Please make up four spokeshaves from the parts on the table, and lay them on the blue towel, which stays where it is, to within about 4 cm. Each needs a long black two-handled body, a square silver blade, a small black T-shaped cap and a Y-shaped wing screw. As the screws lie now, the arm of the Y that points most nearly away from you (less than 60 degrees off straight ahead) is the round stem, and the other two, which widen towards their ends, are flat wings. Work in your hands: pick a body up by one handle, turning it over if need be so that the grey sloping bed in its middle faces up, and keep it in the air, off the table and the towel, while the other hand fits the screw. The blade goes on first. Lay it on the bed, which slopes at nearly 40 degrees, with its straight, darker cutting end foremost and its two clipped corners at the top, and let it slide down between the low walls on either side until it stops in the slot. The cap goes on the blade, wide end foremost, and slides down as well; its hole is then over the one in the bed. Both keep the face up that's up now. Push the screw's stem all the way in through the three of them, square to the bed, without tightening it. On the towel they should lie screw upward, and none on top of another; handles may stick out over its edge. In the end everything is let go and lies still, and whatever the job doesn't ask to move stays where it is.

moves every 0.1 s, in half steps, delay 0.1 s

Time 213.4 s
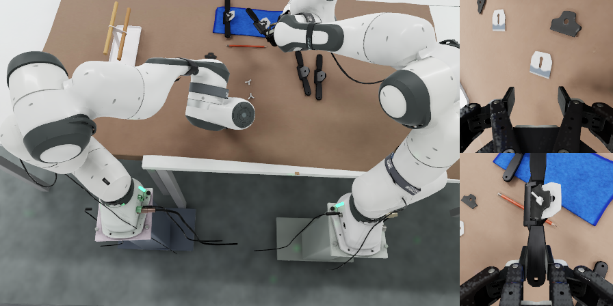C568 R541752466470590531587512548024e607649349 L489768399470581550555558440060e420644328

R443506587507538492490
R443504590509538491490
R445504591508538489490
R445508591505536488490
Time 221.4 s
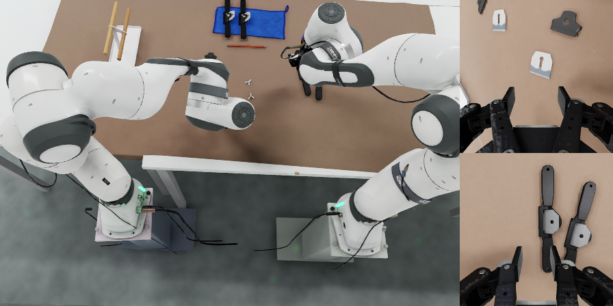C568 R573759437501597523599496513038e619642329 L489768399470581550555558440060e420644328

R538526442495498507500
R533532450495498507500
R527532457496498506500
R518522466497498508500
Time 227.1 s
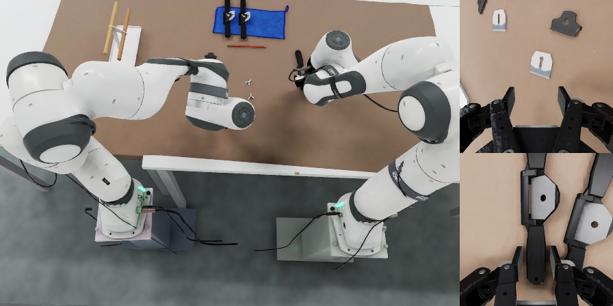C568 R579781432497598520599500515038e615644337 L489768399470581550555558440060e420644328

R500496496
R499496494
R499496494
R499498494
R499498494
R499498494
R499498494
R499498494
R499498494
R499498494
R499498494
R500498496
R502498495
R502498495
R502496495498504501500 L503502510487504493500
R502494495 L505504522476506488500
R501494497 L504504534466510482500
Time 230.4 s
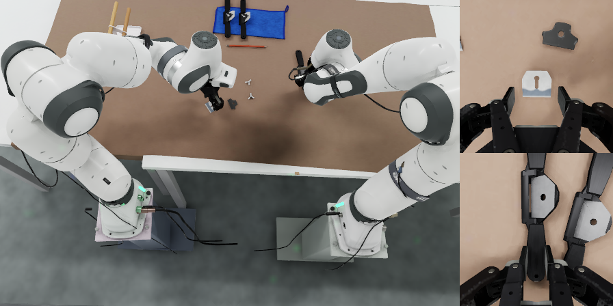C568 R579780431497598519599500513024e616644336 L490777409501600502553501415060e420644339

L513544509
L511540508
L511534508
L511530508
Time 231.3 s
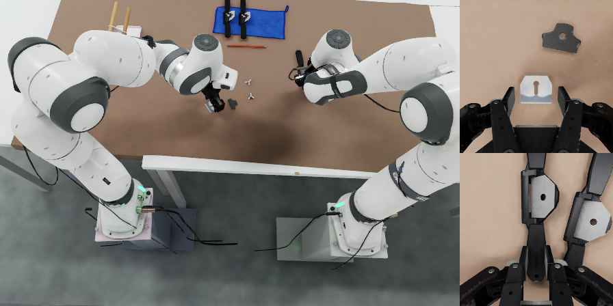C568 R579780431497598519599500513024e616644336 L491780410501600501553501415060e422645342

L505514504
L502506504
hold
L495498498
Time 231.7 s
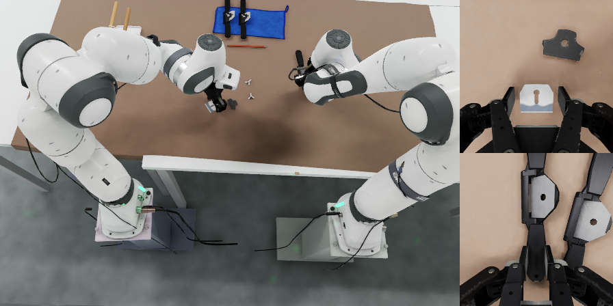C568 R579780431497598519599500513024e616644336 L492783411500600500553500415060e425646345

L494498496
L494498496
R501488502 L494498496500500500460
R501476502 L494498496500500500460
R501450502 L494498496500500500460
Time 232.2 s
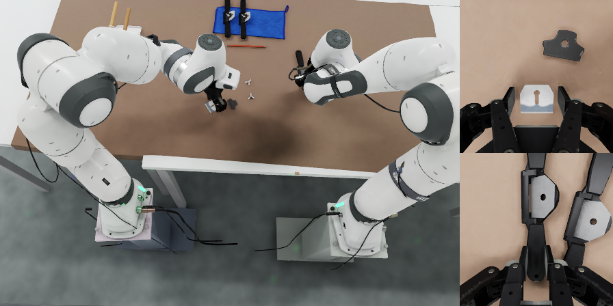C568 R579780431498598518599500513024e617643334 L492782412500600501553500415044e425646345

R500426504 L490498489498500501460
R497410508504486500490 L490498489498500501460
R498404510507472501490 L490498489498500501460
R500412504507458501490 L490498489
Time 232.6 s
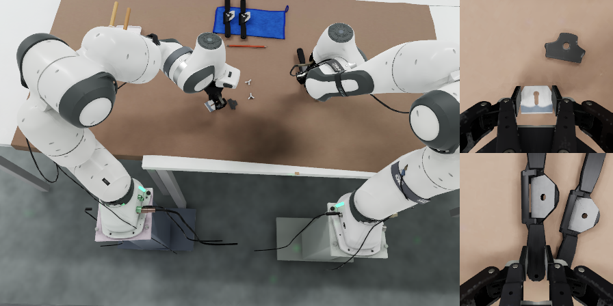C568 R580771430498598518599499517024e620642329 L492782412500600501553500415044e425646345

R501420502508450498490 L490498489
R503430496506448499490 L490498489
R504438491506446499490 L490498489
R505444484507446501490 L490498489
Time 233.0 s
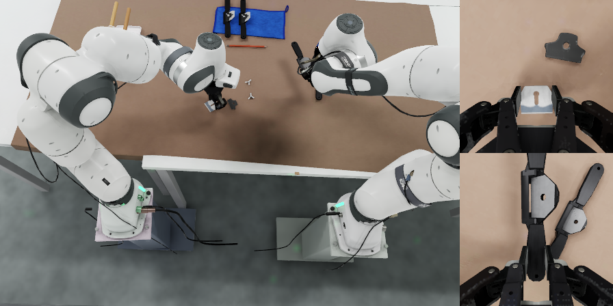C568 R581760429496598519592496540024e626642321 L492782412500600501553500415044e425646345

R503448479505446502490 L490498489
R502452468505444502490 L490498489
R500454464505444502490 L494498492
R501458457506444504490 L495498496
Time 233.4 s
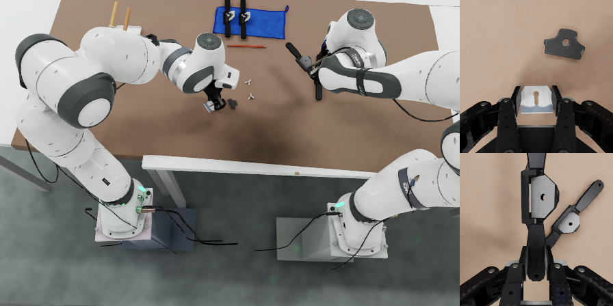C568 R583754425493598519579494562024e632642314 L491782411500600500553500415044e424646344

R503462453506444504490
R503468453506448504490
R503472458505454504490 L504498503
R500476464505460504490 L504498503
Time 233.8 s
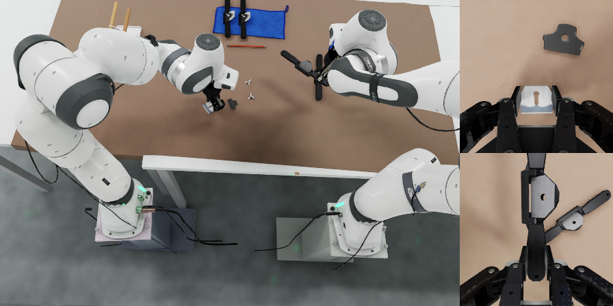C568 R585750419490598518562492578024e638644307 L491782410500600500553500415044e424645344

R497480472505468504490 L504498503
R495484478505474506490 L504498503
R494486483505478504490 L504498503
R494486483503478505490 L504498503
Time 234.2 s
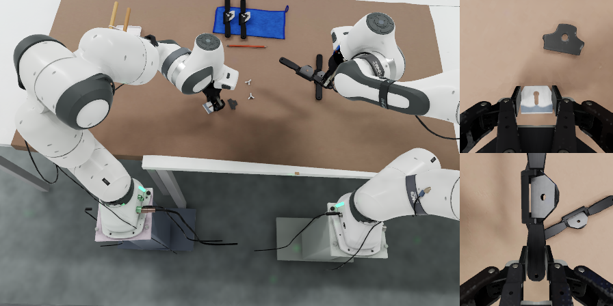C568 R586749416488598517553491584024e642646303 L491782410500600500553500415044e424645344

R494484483503478505490 L504498503
R494484483504478507490 L504498503
R494484488504484507490 L504498503
R492486493504488507490 L504498503
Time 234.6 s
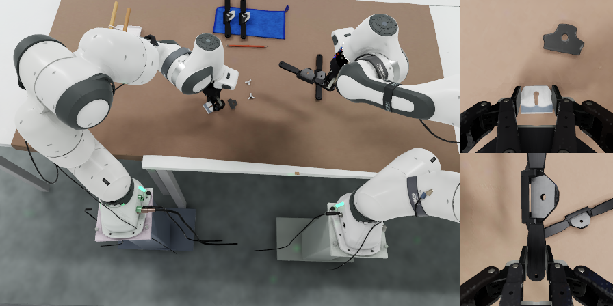C568 R587748413488598517547491588024e645647300 L491782410500600500553500415044e424645344

R489488497503490505490 L504498503
R488490499503490505490 L504498503
R489492501503490505490 L502498504
R487492502503492505490 L502498504
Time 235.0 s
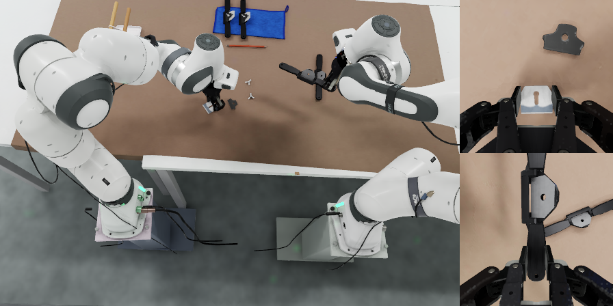C568 R587747412487598517545491589024e646648299 L491782410500600500553500415044e424645344

R489492501503494505490 L502498504
R492492502503496505490 L502498504
R495496503
R497498504
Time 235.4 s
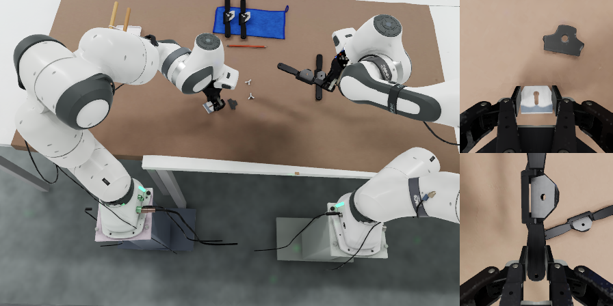C568 R586746412485597517543491590024e648648299 L491782410500600500553500415044e424645344

hold
R499502503
hold
hold
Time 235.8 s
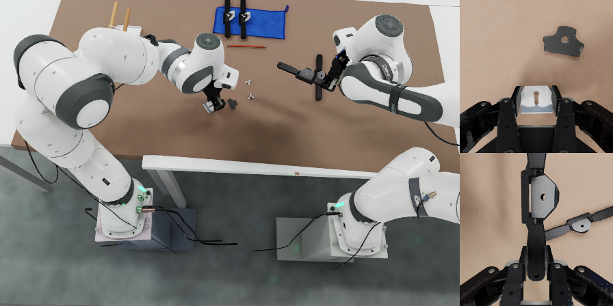C568 R586746412484597517543491590024e648648299 L491782410500600500553500415044e424645344

hold
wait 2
L500480500
L502460499
L502420499506494495490
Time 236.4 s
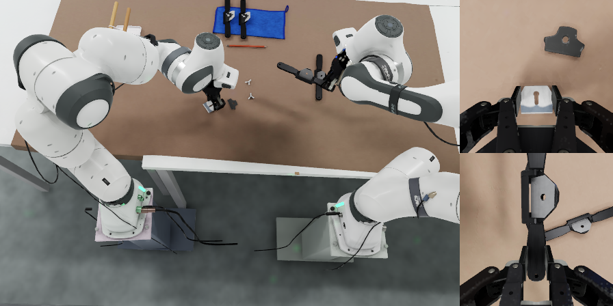C568 R585746412484597518543491590024e648648299 L491781411500600500553500415044e422645342

L499386498512490489490
L503358496520482486490
L505346493522476482490
L529356490526474480490
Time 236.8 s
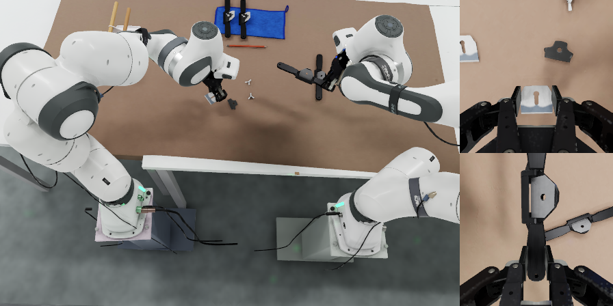C568 R585746412484597518543491590024e648648299 L494766413505600506556502417044e417644336

L549374491525472478490
L563412492524472481490
L574442500522474482490
L583460514523476484490
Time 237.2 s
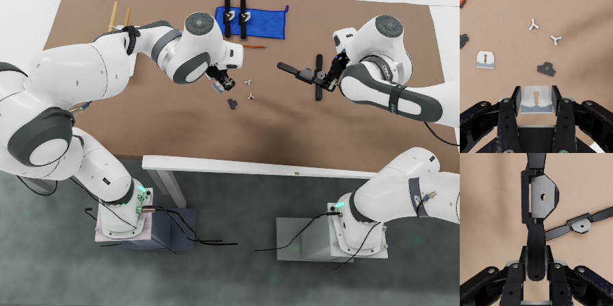C568 R586746412484597518543491590024e648648299 L504745411516597520567504426044e409643324

L559480519517484489490
L564484524518484491490
L575486529519482488490
L592486531522480486490
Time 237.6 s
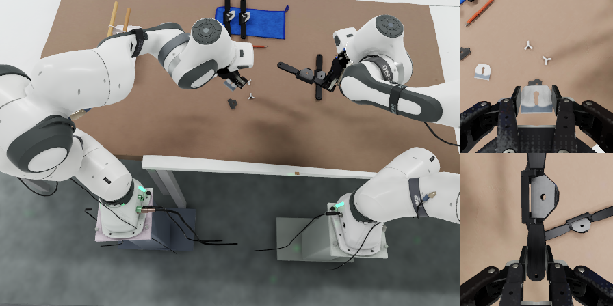C568 R586746412484597518543491590024e648648299 L512740412521593529573505432044e411644323

L578494525517484489490
L582494523514486488490
L588490527516484487490
L600484528519482484490
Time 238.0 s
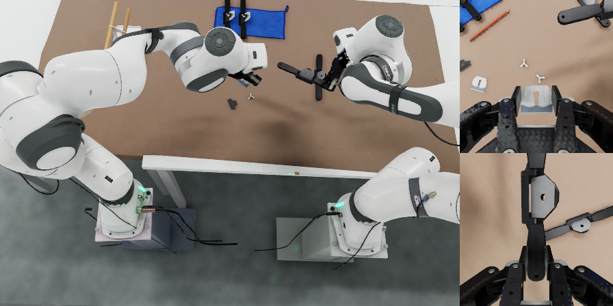C568 R586746412484597518543491590024e648648299 L522737413523590537578506437044e415643324

L582492523513486486490
L587492521512488485490
L591490525514486484490
L603486526518484482490
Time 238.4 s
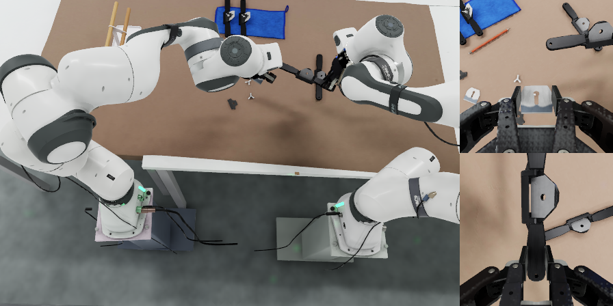C568 R586746412484597518543491590024e648648299 L532734415525585546583507444044e420644328

L586492519512488485490
L592498518511490486490
L594502522512488487490
L605502525513486486490
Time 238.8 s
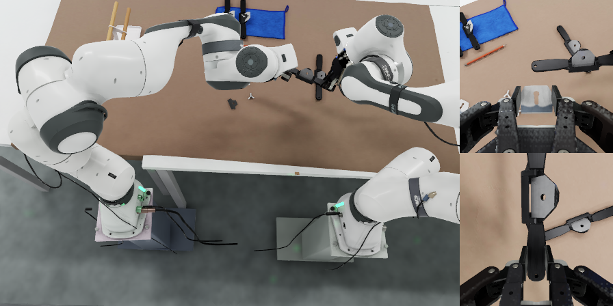C568 R586746412484597518543491590024e648648299 L544731416527579555586505450044e425645334

L586506519508490489490
L589516520504492491490
L587524521504494491490
L586528519505494493490
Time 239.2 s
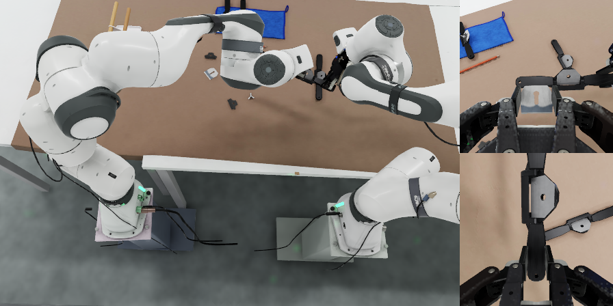C568 R586746412484597518543491590024e648648299 L554730418528575560589504454044e431647342

L582530512504496494490
L573532510502496495490
L562530511
L553528511
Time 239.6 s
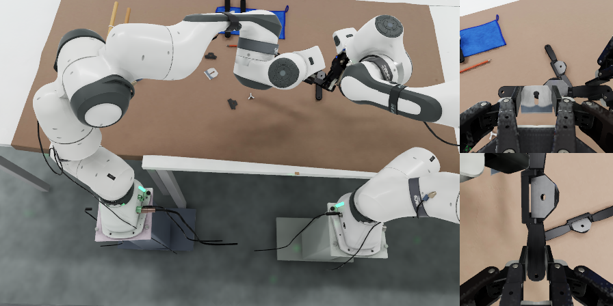C568 R586746412484597517543491590024e648648299 L563733420528574561590502456044e437650350

L546524510
L540522509
L538522508
L535522507
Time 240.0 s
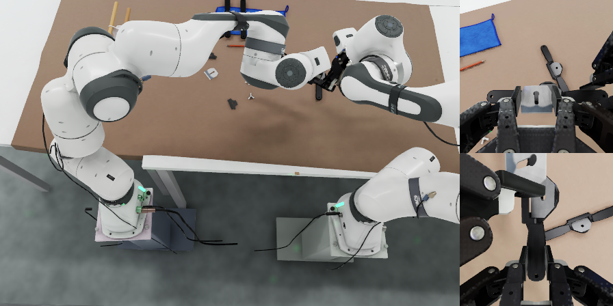C568 R586746412484597518543491590024e648648299 L567735420528575560590502456044e439652353

L535524507
L532522506
L528520506
L524516508
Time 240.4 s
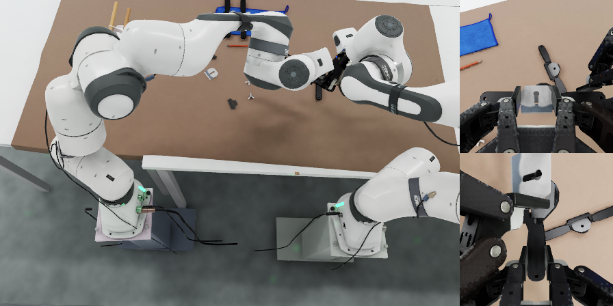C568 R586746412484597518543491590024e648648299 L569736420528575560590502456044e441653355

L520514508
L517512507505498497490
L515512503
L513510503
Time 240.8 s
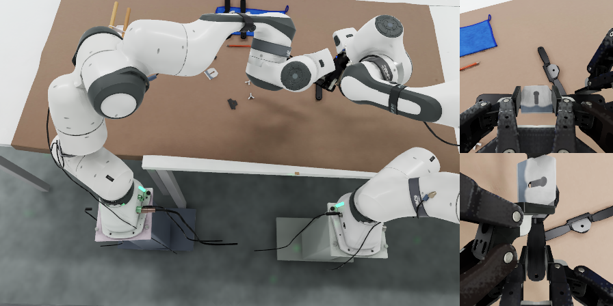C568 R586746412484597518543491590024e648648299 L571737421528574561590502456044e442654356

L506504504
hold
L499496503
L497496499
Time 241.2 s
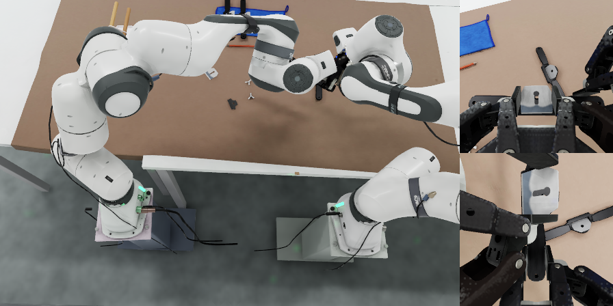C568 R586746412484597518543491590024e648648299 L572739422528573562590502457044e444655357

L496498497
L496498497
L496498497
L496498497
L496498497
L496498497
L496498497
L496498497
L496498497
L496498497
L496498497
L495498498
L496500500
L496500500
L496500500
L497502504
L500502509
L502504513
L505506518
L506508521
L510510524499502498490
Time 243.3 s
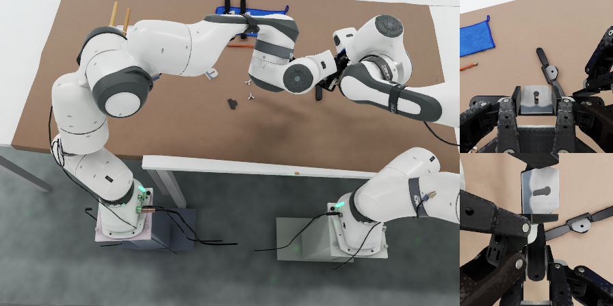C568 R586746412484597518543491590024e648648299 L572738422528573562590502457044e444655357

L510510520
L513510516
L515510512
L516510510
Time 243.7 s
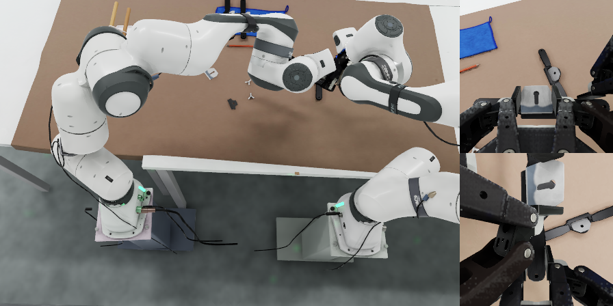C568 R586746412484597518543491590024e648648299 L571738423528573563590503457044e444655357

L516510510
L516510510
L516510510
L515510508
L514506506
L511504503
